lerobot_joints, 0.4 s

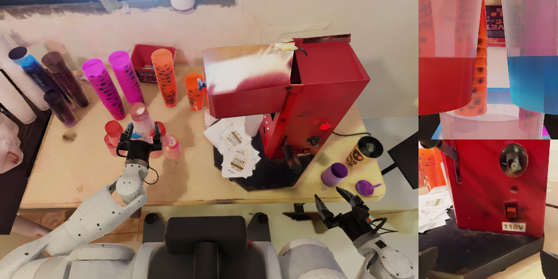R joints -135 -79 144 -111 28 5 64, 249 -398 155, 89 37 -27, 37 -93 -4, 80. L joints 88 -30 -53 -120 130 6 -43, 488 231 213, 99 0 -12, 0 100 0, 79. Camera 1 -8 1015, 47 1 -88, 0 -100 -1
{"right_j1.pos": -134.8, "right_j2.pos": -79.3, "right_j3.pos": 144.1, "right_j4.pos": -110.7, "right_j5.pos": 28.4, "right_j6.pos": 4.6, "right_j7.pos": 63.8, "right_grip.pos": 100, "left_j1.pos": 87.7, "left_j2.pos": -29.8, "left_j3.pos": -52.6, "left_j4.pos": -119.8, "left_j5.pos": 130.2, "left_j6.pos": 5.9, "left_j7.pos": -43.5, "left_grip.pos": 99}

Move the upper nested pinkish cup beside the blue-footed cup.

{"right_j1.pos": -134.8, "right_j2.pos": -79.3, "right_j3.pos": 144.1, "right_j4.pos": -110.7, "right_j5.pos": 28.4, "right_j6.pos": 4.6, "right_j7.pos": 63.8, "right_grip.pos": 100, "left_j1.pos": 86.3, "left_j2.pos": -26.3, "left_j3.pos": -56.1, "left_j4.pos": -125.4, "left_j5.pos": 125.1, "left_j6.pos": 1.8, "left_j7.pos": -45.3, "left_grip.pos": 100}
